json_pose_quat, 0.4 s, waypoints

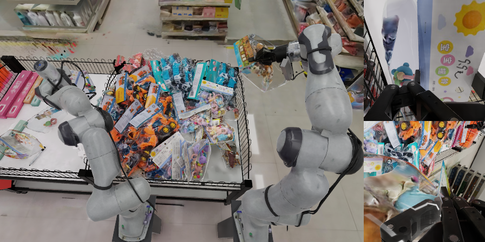R 649 -251 649, 26 81 -53, -18 58 79, 0. L 688 846 323, 34 16 -93, 5 98 19, 71. Camera -129 46 1343, 51 3 -86, 5 -100 -1
{"right": {"position": [0.649, -0.251, 0.649], "rotation": [0.159, -0.017, 0.875, 0.457], "gripper": 0.000}, "left": {"position": [0.688, 0.846, 0.323], "rotation": [0.167, 0.041, 0.981, 0.089], "gripper": 0.071}}

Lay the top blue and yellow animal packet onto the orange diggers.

{"right": {"position": [0.648, -0.251, 0.649], "rotation": [0.158, -0.017, 0.875, 0.457]}, "left": {"position": [0.695, 0.854, 0.205], "rotation": [0.170, 0.029, 0.981, 0.093], "gripper": 0.032}}
